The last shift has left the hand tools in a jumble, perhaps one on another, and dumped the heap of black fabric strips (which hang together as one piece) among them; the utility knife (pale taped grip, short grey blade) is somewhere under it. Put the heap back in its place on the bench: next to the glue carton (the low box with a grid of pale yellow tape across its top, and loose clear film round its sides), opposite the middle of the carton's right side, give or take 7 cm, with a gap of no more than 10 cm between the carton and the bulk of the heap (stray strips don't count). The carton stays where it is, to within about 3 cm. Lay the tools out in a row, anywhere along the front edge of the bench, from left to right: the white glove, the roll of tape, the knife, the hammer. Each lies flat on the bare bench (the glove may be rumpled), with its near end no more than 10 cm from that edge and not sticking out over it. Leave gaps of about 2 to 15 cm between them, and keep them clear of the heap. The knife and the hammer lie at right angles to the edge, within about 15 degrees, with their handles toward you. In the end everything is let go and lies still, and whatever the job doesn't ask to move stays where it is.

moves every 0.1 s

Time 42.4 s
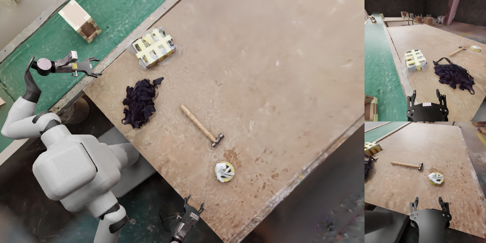C587 R521822172544559568584498447071e414774112 L394823345580558516522496402070e310787262

L503500499e501501501
L512500496499503498500e503505506
L526501492497506495500e506510512
L539500488496509493500e510514519
L550498483496512492500e513517524
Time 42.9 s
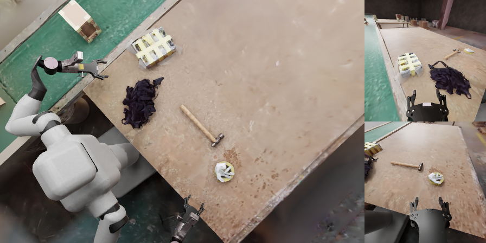C587 R521822172544559568584498447071e414774112 L406823341585553506512491401070e313791267

L558495477495514491500e517518529
L562493472495517490500e520518533
L564490467495519491500e524517538
L563488464496521493500e527515542
L560486460497523494500e529511545
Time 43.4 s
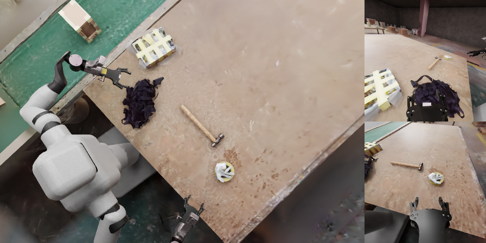C587 R521822172544559568584498447071e414774112 L436820324588540473478483404070e323798285

L554487459499523496500e531506546
L546489459500523498500e531500545
L537492461501522500500e530495545
L528496466503521503500e529490544
L520500472505520505500e528485542
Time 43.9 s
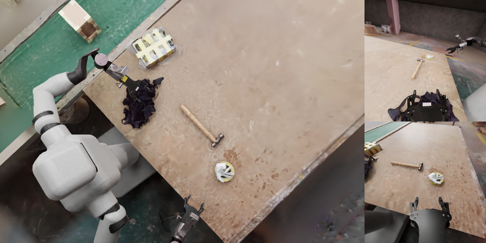C587 R521822172544559568584498447071e414774112 L455817305571541442444483419070e338797306

L512503480506517506500e525481539
L506506488506515508500e521478535
L500508495507513509500e519476531
L497509502507510509500e515476527
L494509506506507509500e511476522
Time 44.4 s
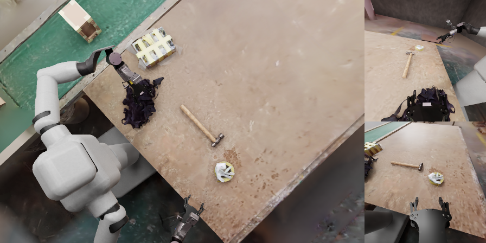C587 R521822172544559568584498447071e414774112 L456821300549556433429481432070e347786322

L492509510506505508500e508478518
L491507512506504507500e505480514
L492506511504503506500e504484511
L494504509503502504500e503488508
L496502506502501502500e501492504
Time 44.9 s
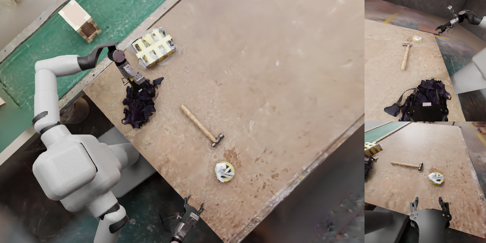C587 R521822172544559568584498447071e414774112 L452824305539565435427478435070e349778328

L499500503e500497502
hold
hold
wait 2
L501499499e501500501
L503500495500502500500e504499502
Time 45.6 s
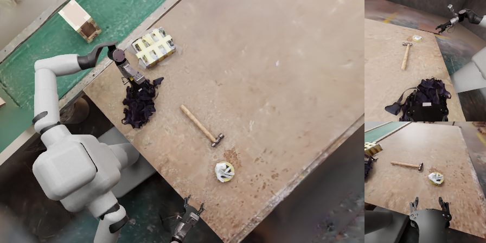C587 R521822172544559568584498447071e414774112 L452824305538566435427478435070e350777328

L506500489501504499500e509499503
L509499483501507499500e514499504
L511499478502509499500e519498506
L512499475502511498500e522495507
L512500473503512498500e525492508
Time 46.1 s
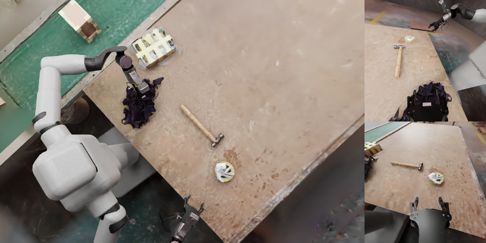C587 R521822172544559568584498447071e414774112 L456824296531566432419481444070e357776331

L511500472505514499500e528489508
L510501473506515499500e531486509
L507502476508516499500e532482509
L504504480510516500500e532477508
L501506485511515501500e532473507
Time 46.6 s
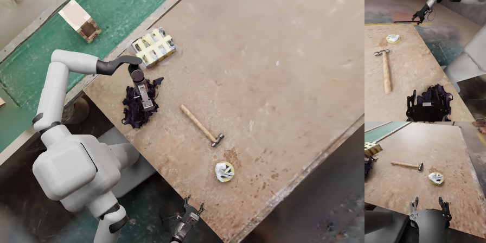C587 R521822172544559568584498447071e414774112 L460826283512575435406487468070e373767335

L498508492512515502500e530469506
L495508500514515502500e528466504
L494508509515513502500e526464502
L493508517515511503500e522463500
L491507523515510504500e520462498
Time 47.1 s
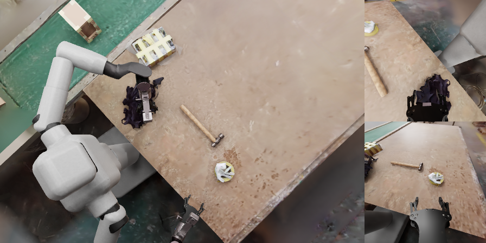C587 R521822172544559568584498447071e414774112 L456831286494589454402487487070e385751336

L491505528516509504500e517463497
L492502531515507503500e513465496
L492500532513505503500e509468495
L493498531512503503500e507472495
L494497527510502502500e505477495
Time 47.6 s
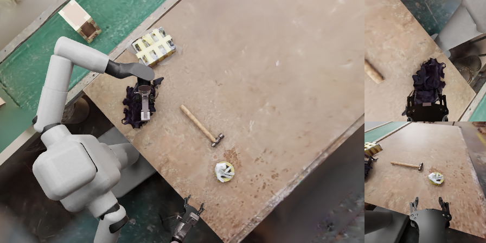C587 R521822172544559568584498447071e414774112 L451832300485596476402483493070e391736334

L496497520507502501500e503482496
L497498512504501501500e502489497
L499499505e501496499
hold
hold
